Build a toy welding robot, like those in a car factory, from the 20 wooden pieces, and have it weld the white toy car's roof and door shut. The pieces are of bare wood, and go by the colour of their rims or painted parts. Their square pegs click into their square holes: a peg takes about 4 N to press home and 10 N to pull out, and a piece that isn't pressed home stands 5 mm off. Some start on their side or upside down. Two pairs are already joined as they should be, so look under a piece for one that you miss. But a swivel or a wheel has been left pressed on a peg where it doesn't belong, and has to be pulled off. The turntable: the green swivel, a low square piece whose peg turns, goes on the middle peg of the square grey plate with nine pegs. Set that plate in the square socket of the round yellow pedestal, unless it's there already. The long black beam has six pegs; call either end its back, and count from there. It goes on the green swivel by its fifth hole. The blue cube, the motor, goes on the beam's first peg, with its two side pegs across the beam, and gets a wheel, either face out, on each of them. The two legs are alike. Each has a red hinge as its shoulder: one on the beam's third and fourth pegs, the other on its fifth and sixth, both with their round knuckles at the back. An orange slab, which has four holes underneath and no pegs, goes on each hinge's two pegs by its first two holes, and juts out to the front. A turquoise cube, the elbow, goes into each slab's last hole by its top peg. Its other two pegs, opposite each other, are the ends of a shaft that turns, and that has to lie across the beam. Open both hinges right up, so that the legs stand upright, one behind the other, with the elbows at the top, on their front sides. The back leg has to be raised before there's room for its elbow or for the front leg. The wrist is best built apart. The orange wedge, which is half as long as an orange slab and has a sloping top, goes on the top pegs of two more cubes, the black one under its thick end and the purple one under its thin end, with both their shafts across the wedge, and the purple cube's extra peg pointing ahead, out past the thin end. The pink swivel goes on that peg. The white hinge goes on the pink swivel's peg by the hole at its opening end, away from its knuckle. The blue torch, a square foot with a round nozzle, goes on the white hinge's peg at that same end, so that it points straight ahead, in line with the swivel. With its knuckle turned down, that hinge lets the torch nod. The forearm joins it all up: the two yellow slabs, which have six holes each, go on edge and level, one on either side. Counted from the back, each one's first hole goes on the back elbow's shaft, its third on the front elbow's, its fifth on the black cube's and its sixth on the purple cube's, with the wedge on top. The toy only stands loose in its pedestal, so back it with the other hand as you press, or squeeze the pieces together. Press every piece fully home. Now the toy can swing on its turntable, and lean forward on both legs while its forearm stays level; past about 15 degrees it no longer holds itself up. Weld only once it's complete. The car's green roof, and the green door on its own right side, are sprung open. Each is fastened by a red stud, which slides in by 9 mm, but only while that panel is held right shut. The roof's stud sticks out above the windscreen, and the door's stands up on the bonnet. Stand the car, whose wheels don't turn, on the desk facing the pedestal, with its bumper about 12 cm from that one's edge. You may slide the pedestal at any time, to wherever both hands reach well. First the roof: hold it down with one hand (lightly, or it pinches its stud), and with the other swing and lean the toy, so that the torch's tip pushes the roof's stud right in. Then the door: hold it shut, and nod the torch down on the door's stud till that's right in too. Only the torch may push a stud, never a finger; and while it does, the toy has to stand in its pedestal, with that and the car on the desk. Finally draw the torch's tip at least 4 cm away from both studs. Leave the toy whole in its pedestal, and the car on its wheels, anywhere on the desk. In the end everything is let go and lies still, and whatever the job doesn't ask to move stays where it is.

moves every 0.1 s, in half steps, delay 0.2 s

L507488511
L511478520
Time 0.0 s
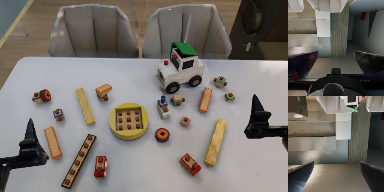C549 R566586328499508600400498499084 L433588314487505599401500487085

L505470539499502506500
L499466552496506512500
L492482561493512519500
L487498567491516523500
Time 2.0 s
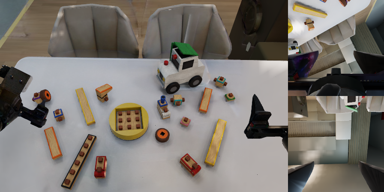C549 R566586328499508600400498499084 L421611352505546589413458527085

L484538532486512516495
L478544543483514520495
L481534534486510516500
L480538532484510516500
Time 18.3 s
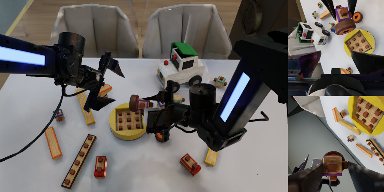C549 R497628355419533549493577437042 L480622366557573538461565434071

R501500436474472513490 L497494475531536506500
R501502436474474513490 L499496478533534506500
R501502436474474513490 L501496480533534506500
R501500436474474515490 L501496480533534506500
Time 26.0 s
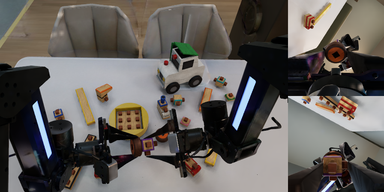C549 R498630322402522495514544411042 L494629322596517522502417555051

hold
R502502502498502498490 L498502502
R503506504 L496502501
R505510509499506496490 L496500501
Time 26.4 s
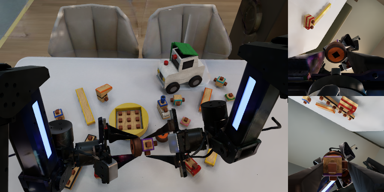C549 R498630322402522495514544411042 L494629322596517523502416554051

R507512511499508494490 L496500501498498500490
R508516515497510492490 L494502499
R510520515497512492490 L494500499
R512520518497514490490 L494500499496500501490
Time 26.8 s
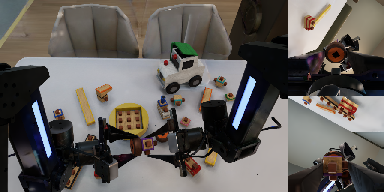C549 R498631323403522496514544411042 L494629322596518523502416554051

R513522520497514490490 L494500499496502503490
R512522518495514489490 L494500499498504498490
R512522518495514489490 L494500499501504492490
R512520518495512489490 L494498497501498490490
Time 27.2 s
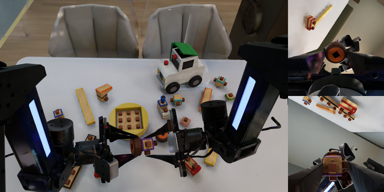C549 R498631323403522496514544411042 L494630322595519523504417556051

R512518516497512492490 L495496495501492492490
R512516516497512492490 L495494495500492500490
R512516518499512492490 L494492497499496506490
R510516519497512492490 L494496499497502506490
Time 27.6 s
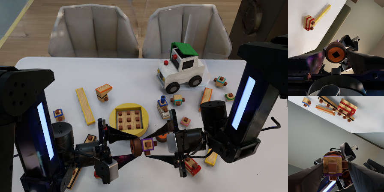C549 R498631322403523496514543411042 L494630322595516525500416555051

R510518517497512492490 L494498499497508504490
R510520515497512490490 L494500497498506498490
R508518515499510490490 L493498495501502494490
R508516513499510492490 L493496495501500494490
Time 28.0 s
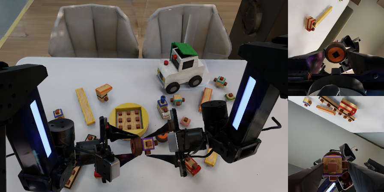C549 R499631323403523497513543410042 L494630323595520524504417556051

R508514515501510492490 L493492495
R508512515501510492490 L493492495
R508514513499510492490 L493494495
R506514513499510492490 L493494495
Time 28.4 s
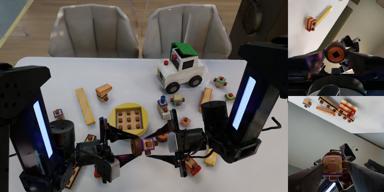C549 R499632323403524497513542410042 L494630323595519524503417556051

R506514515499510494490 L493494495
R508514515499510494490 L493494495
R508514513499508492490 L493494495
R508514513499508492490 L493492493
R508514513499508492490 L493492495
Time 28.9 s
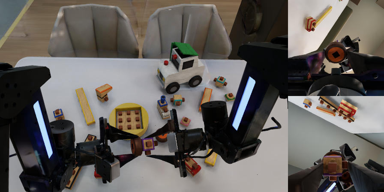C549 R499632323403524497513542410042 L494631323595519525503417556051

R506512513501510494490 L493494495
R508512515501510494490 L493492495
R508512515501510494490 L493492495
R508514513499508492490 L493494495
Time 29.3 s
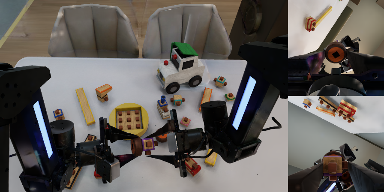C549 R499632323403524497513542410042 L494631323595519524503417556051

R508514513499508492490 L493494495
R508512513499508494490 L493492493501504494490
R509510511501506496490 L493490491501504494490
R509508509503506496490 L495488489501506494490
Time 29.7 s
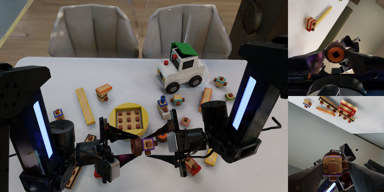C549 R499632323403524497513542410042 L494631323595519525502417556051

R509506509503504496490 L496486487501506492490
R509508509 L496486487501508496490
R509510509499506496490 L495488489500510500490
R509510509499506496490 L493490489501512494490
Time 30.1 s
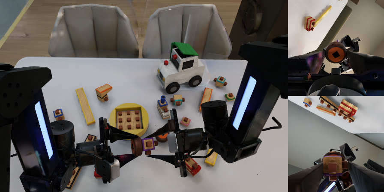C549 R499631323403523497513544411042 L494630323595518524502417555051

R509510509499506496490 L493492489502510486490
R507510509499506496490 L494490487502502486490
R507510509501506496490 L493488489503496490490
R509510511501506496490 L493488491502496498490
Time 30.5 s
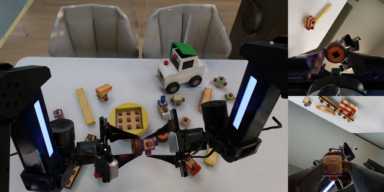C549 R499631323403523496514543411042 L494630322596517522502416555051

R509510511499508494490 L495490491499498506490
R498504500 L504490488497510504490
R489490480499490506490 L501498492496514503490
R492488485499490506490 L501498492500510498490
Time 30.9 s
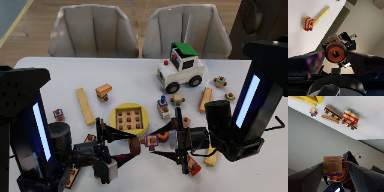C549 R502634327404528505508543410042 L493629322595517527499416554051

R495490489501494506490 L501496492503506492490
R497494494 L501494494503504492490
R498496498 L501490494503504494490
L501492494503504496490
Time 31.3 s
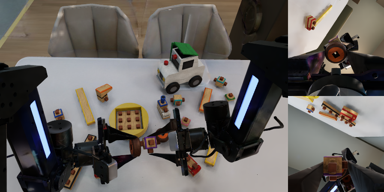C549 R501633325404526501511543410042 L493630322595519524502417556051

L501492494
L501494492
L501496494
L500498498
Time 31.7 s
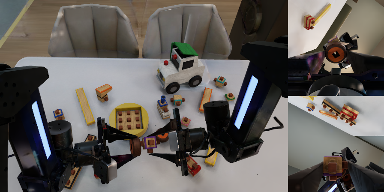C549 R501633325403525501511543410042 L493629322596517523501416555051

hold
hold
R509506505498500500490 L486498496
R521512509496502499490 L473496492
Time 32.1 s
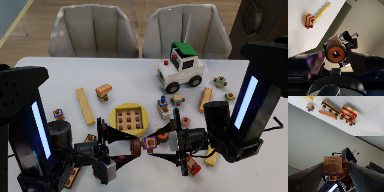C549 R501633325403525501511543410042 L493629321596516522501416555051

R510528513490510497490 L457488490
R494538515486516496490 L449484487
R481538520486520496490 L439482492494494503490
R475532523488520496490 L432484495489488505490
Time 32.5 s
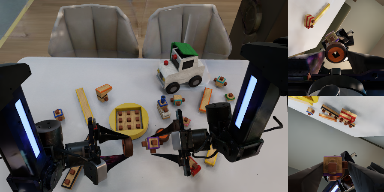C549 R503635326403526501509539409042 L489627321596516523501416554051

R477524519490518497490 L436488495487488506490
R478524517488518496490 L438490498487488506490
R476526517488518498490 L436488499485486506490
R476526517488518498490 L437488500487486504490
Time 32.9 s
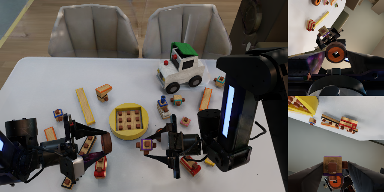C549 R498643328405529509500530405042 L474623321593520531498419558051

R476524517488518496490 L437488504487488504490
R476524515488520496490 L432488507487486506490
R478524513488518496490 L437488506487486506490
R478526515488518498490 L437488504489486509490
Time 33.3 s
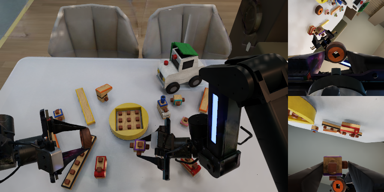C549 R493648330406531516491522403042 L461620323589525538494423563051

R478526517490520499490 L432486507489486509490
R478526513490518497490 L434486507489488507490
R480526513488518496490 L436486508487486506490
R480528515488520496490 L435486505485486506490
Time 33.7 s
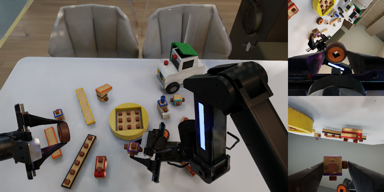C549 R489653331408534521483515403042 L449618326584531545491426567051

R480530511488520496490 L436486508487486506490
R480530511488520496490 L437484506487486504490
R484530514488518498490 L439486504485486504490
R486528512490518499490 L445486505487488504490
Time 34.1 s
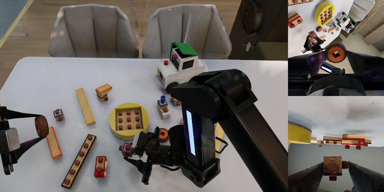C549 R484659332412538527473506404042 L434614328576538552486430570051

R495520509494512497490 L469492502490492503490
R495522507496510497490 L478494499492496501490
R497526510498510498490 L478494499
R497528506498508498490 L478494499
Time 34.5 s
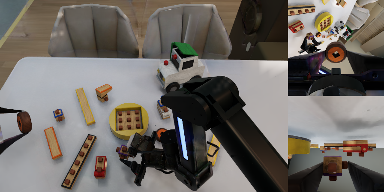C549 R481664333414541531466500406042 L425612330571543556483434573051

R499514506 L488496498
R501510508 L498496498
R501510508
R501514506
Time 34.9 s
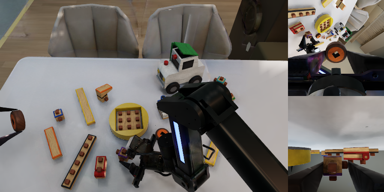C549 R481668334415542532463498407042 L422612330571543556482434573051

R501512506
R503508506
R503506506
R503508508
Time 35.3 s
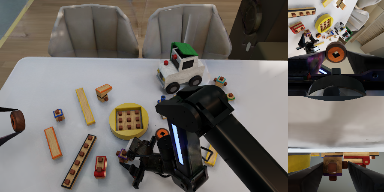C549 R480671333415542532463498407042 L422612330571543555482435574051

R503504508
R503500508
R501498506
R501498506
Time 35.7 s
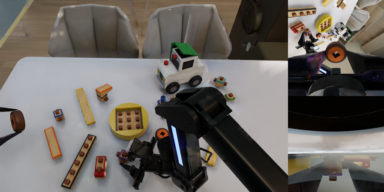C549 R481673333415542532463498407042 L422611330571544555482435574051

R503498506
R501498506
R501498506
R501500504
hold
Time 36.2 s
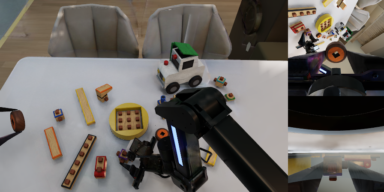C549 R481673334416542533463499407042 L422611330571544555482435574051

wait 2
R500500500500500500521 L501514496
R500500500500500500521 L501526492499502504490
R500500500500500500517 L502542488496510516490
L500550486493514525490
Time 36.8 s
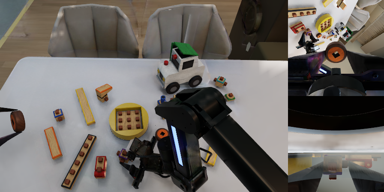C549 R481672334416542534462499407052 L422612330571544555483435574051

L500558482492518531490
L501560480492520533490
R515494494 L501564480489520535490
R530488488 L501566480489520535490
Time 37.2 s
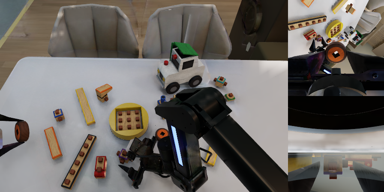C549 R481672334416542534462499407061 L422621327568557546500437578051

R548474490 L501560480492520533490
R555460495 L500554482492518529490
R551462499 L500542488495514524490
R550464501 L500538488495512522490
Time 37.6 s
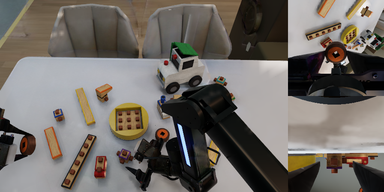C549 R488671332417544535461498408061 L422632323559573534523445580051

R556464501 L500540488495512522490
R562462504 L500542488493514523490
R564462505 L498542488495514526490
R564464505 L498542486495514524490
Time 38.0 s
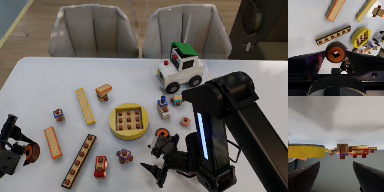C549 R500664333417543535460499408061 L422639321551582526537452579051

R564466505500496500500 L498540488495512524490
R534480499 L499526492496508516490
R536480499 L499526492496508516490
R551472499 L499534490493510519490
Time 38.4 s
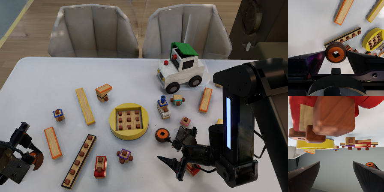C549 R513658336417542536460500409061 L422645318540589519550461577051

R564466505 L500540488493514523490
R535480497498494500500 L497526492496508516490
R535482495498494500500 L497528492496508516490
R549474498498494502500 L499538490495510520490
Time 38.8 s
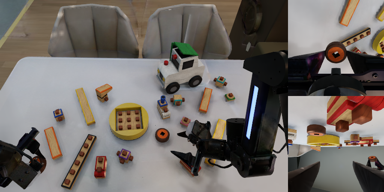C549 R523653338417542537459500409061 L422650317531594513559470575051

R564468505 L500544486495514524490
R563468500496494501500 L497542490495514524490
R561468496496494501500 L495540491495514524490
R559466496496494503500 L497540490495514524490
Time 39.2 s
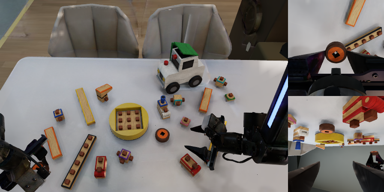C549 R534649340418543537460501409061 L422656315520598508567480571051

R559466496495496505500 L497538490495512524490
R559462496497496506500 L497536492495512524490
R559462496497496504500 L495534493495512522490
R555462497497494506500 L497530496496506514490
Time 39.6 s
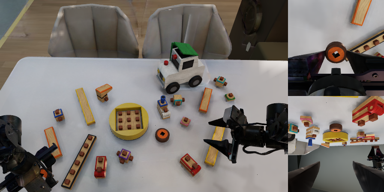C549 R548643342418544536460500408061 L421663313507600503576493565051

R545464496497496506500 L497526496499502508490
R535466493499496506500 L499522496
R527472494497498506500 L498520498
R519478496497498506500 L501516496
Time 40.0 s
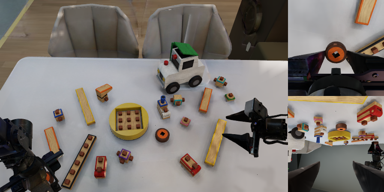C549 R558639343418545536461501408061 L421668313500600501579500562051

R514482498497498506500 L501514496
R512484498497498506500 L500516498
R511486495 L498516498
R509486495 L498514500
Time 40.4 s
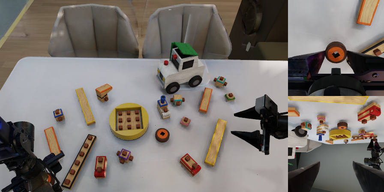C549 R564635344417544535462501408061 L421671313499600501579500562051

R508486497 L498512500
R504490497 L498508498
R499494496 L498510498
R497494496 L498512498
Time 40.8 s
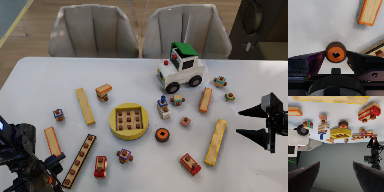C549 R567634344417543535462501408061 L421673313499600501579500562051

R496494497 L498510498
R496494497 L498506498
R496494497
R496496497
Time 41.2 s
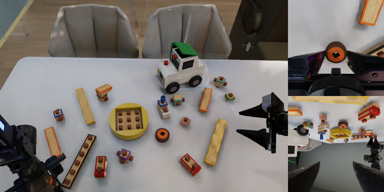C549 R567633344417543534462500407061 L421675313499600501579500562051

R498496498
hold
hold
hold
